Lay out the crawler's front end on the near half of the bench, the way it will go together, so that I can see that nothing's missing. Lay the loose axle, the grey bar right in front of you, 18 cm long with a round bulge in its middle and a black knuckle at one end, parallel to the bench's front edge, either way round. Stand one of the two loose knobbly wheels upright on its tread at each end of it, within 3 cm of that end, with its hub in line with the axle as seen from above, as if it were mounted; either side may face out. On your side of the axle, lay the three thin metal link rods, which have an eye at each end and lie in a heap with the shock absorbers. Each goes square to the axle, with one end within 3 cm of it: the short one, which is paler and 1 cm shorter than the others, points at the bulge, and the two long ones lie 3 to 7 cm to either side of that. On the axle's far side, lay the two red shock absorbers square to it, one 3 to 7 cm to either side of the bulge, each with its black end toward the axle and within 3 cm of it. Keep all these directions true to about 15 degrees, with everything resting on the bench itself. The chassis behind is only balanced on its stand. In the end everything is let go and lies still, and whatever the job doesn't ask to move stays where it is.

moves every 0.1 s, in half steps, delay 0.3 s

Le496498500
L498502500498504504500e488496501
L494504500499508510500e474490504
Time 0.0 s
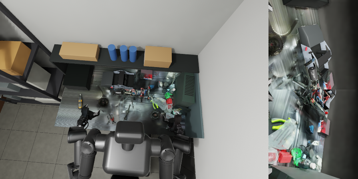C571 R580787293483558580598503518107e563755170 L419785307528557577593503464107e416757183

L490508503497512514500e462484504
L488512503495516516500e449478509
L488512505495522520500e441472514
L486514505496526524500e433466518
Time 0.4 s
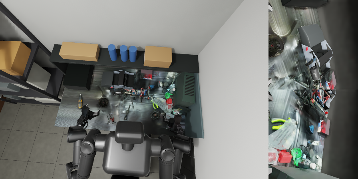C571 R580787293483558580598503518107e563755170 L418785307529559576591507460107e412755183

L488516507496528526500e425460525
L491518509494532528500e420454533
L493518511492538531500e417450546
L497518512492540531500e417446556
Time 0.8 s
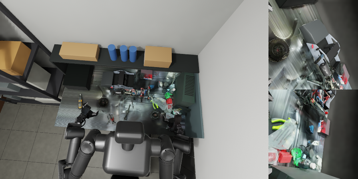C571 R580787293483558580598503518107e563755170 L416788309531565569581520445107e400750187

L503520514494544532500e420442567
L509522515494548534500e423440579
L515526517492552533500e430440593
L523528517490556533500e437442606
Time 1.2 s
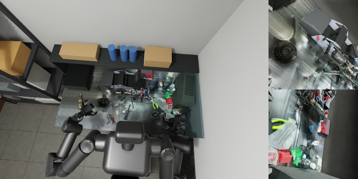C571 R580787293483558580598503518107e563755170 L415791311533575557557533425107e383740198

L529532516492556533500e449446616
L539534513492560533500e462450623
L547538509490562531500e475454632
L555540506492564529500e489460637
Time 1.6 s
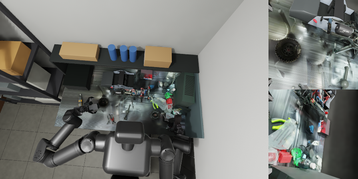C571 R580787293483558580598503518107e563755170 L420796315532586541515538409107e369728217

L560544502494564528500e505470638
L566546496492564527500e519480637
L573548489492566525500e533488634
L573546487493564522500e547494629
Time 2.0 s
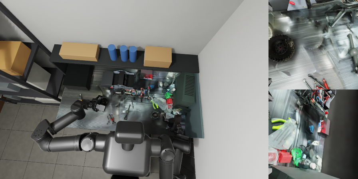C571 R580787293483558580598503518107e563755170 L430803317526594522465531412107e365719244

L577546481495564520500e558500620
L579546475495562518500e567508612
L580544469495560516500e575514601
L580542467497558512500e580520589
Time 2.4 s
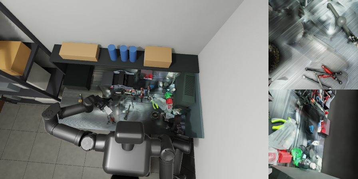C571 R580787293483558580598503518107e563755170 L443811316517598509428519433107e371716269

L578540463499556510500e581524577
L574536461499552510500e583526567
L573530459499548508500e582526557
L570526461500542506500e577526545
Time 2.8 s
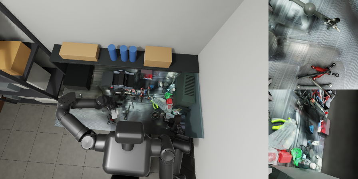C571 R580787293483558580598503518107e563755170 L462821309507600501403507476107e388719292

L562524462500538504500e570524535
L554520464500534504500e564522526
L544514469502526502500e553518519
L536510474502520500500e543514513
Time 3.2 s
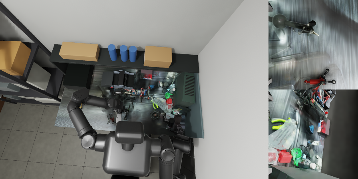C571 R580787293483558580598503518107e563755170 L475826302502600499400502506107e402724302

L525508480500516502500e533512510
L513506489500510502500e520508505
L508504497e508504501
hold
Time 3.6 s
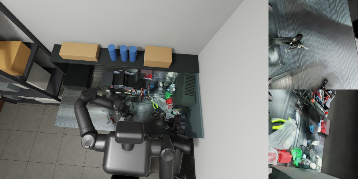C571 R580787293483558580598503518107e563755170 L485830295500600500404500528107e414728307

hold
hold
hold
hold
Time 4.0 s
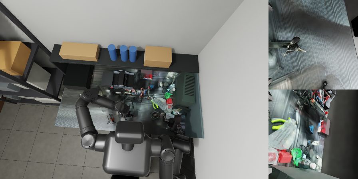C571 R580787293483558580598503518107e563755170 L486830294500600500405500530107e416728307

hold
L500504502500500500460
L500508502500500500460
L500510500500500500460
L500508498500500500472
L500510500500500500485
L500510502500500500493
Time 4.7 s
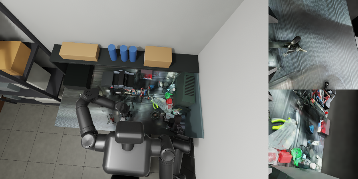C571 R580787293483558580598503518107e563755170 L486831294500600500405500531072e416729307

L500512500
L500510500
L500510500
L500510500
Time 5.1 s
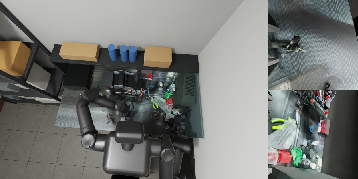C571 R580787293483558580598503518107e563755170 L486833295500600501405499531051e417730307

L500512498
L500510498
L500510500
L500510500
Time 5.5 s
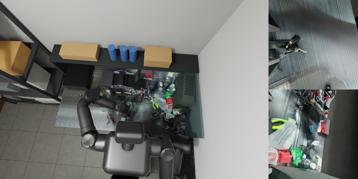C571 R580787293483558580598503518107e563755170 L487835295500600501405499531051e418731307

L500510498
L500510498
L500510498
L500510498
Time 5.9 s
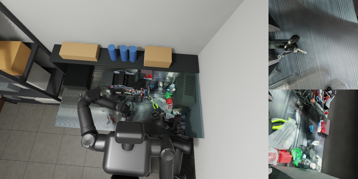C571 R580787293483558580598503518107e563755170 L487837295500600501405499531051e419732307

L500510498
L500510500
L500512500
L500512500
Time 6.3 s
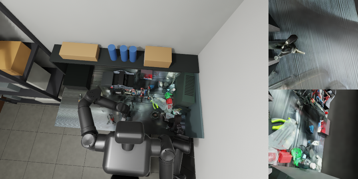C571 R580787293483558580598503518107e563755170 L487839295500600500405499531051e419733307

L498510498
L498510498
L500512498
L500500500
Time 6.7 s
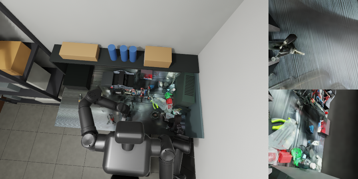C571 R580787293483558580598503518107e563755170 L487841295500600501405499531051e420734307

L500500500
hold
hold
L496496496500500500480
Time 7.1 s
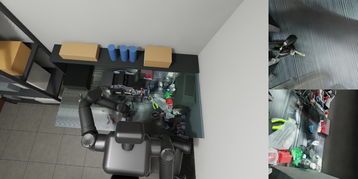C571 R580787293483558580598503518107e563755170 L487841295500600501405500531051e420734307

L492490495500500500480
L492494497500500500460
L498498500500500500466
L500498500500500500480
L498500500500500500488
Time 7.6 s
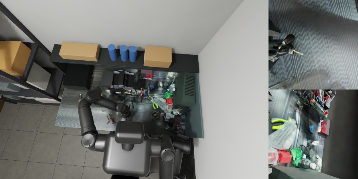C571 R580787293483558580598503518107e563755170 L487840294500600500405500531027e420734307

L498500500500500500488
L498500500500500500488
L492472505
L485444509
L493456511
L500482506
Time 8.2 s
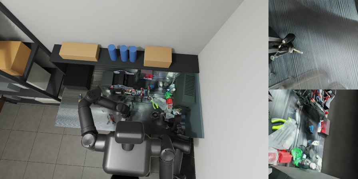C571 R580787293483558580598503518107e563755170 L487840294500600500405500531013e419734307

L500496498
hold
hold
L500498502500518500490
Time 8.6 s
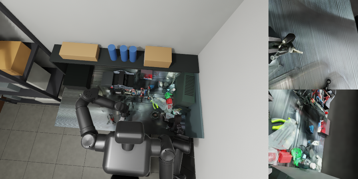C571 R580787293483558580598503518107e563755170 L485833296500600501405500531013e416729307

L498500502500534500490
L497502508502538500490
L495502508502538500490
L497502508502538500490
L499502508500538500490
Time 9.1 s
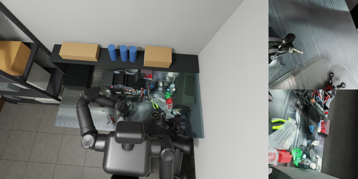C571 R580787293483558580598503518107e563755170 L484833295500600500411500546013e418727308

L496502506500540500490
L497502508502540500490
L496502506502538500490
L496502506500538500490
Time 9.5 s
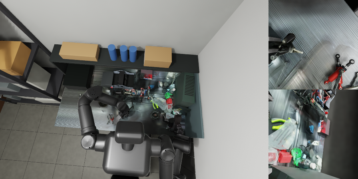C571 R580787293483558580598503518107e563755170 L483834296500600500426500567013e423723310

L496502506500538502490
L497502508502538502490e516500503
L496502506502540500490e508504501
L500502502500538498490
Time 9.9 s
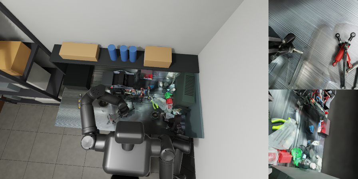C571 R580787293483558580598503518107e563755170 L482834296501600500449501586013e428720312

L500502500498538500490
L498502500498540500490
L496502502500538500490e504504500
L496502500500536500490e500508498
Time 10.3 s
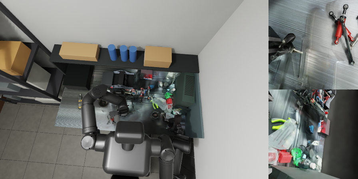C571 R580787293483558580598503518107e563755170 L481835298501600501479500598013e432720312

L502510496498520498490
L502518496500510500490
L500520496
L502518496e492528495
